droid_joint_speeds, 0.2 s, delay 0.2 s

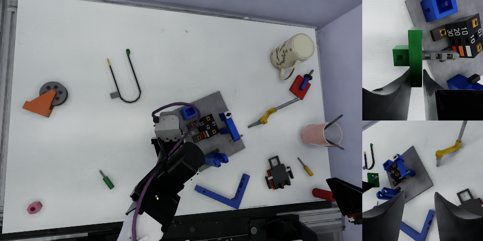R joints -33 33 53 -51 -40 13, 198 -296 267, 91 19 -38, -3 -86 -50, 40. L joints -39 88 53 -13 -11 -46, 307 65 84, 64 -27 -72, 5 -92 39, 14. Camera 297 199 700, 12 -23 -97, -2 -97 23

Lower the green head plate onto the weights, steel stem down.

[0.00, 0.01, -0.01, 0.03, 0.01, 0.01, 0.52, 0.11, -0.01, -0.04, 0.18, 0.32, 0.73, 1.00]
